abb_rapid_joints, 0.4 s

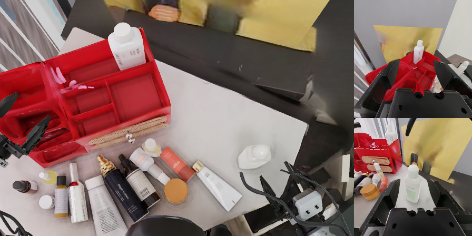R joints 6 -6 -44 -34 16 24 71, 225 -203 157, 83 54 -13, 55 -84 -1, 56. L joints -15 66 57 -10 -56 58 -51, 286 280 314, 85 -52 -7, -52 -85 2, 71. Camera 119 1 952, 26 2 -97, 7 -100 0
T_ROB_R: MoveAbsJ [5.7,-6.5,-43.7,-34.5,16.3,24.2,71.2], vmax, fine, tool0;
T_ROB_R: g_MoveTo 56.3;
T_ROB_L: MoveAbsJ [-15.1,66.4,56.8,-10.2,-56.0,58.0,-51.1], vmax, fine, tool0;
T_ROB_L: g_MoveTo 70.5;

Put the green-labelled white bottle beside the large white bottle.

T_ROB_R: MoveAbsJ [5.4,-6.5,-43.4,-35.4,16.7,24.4,71.2], vmax, fine, tool0;
T_ROB_R: g_MoveTo 55.6;
T_ROB_L: MoveAbsJ [-13.5,67.9,58.2,-7.3,-54.5,57.0,-55.4], vmax, fine, tool0;
T_ROB_L: g_MoveTo 71.0;
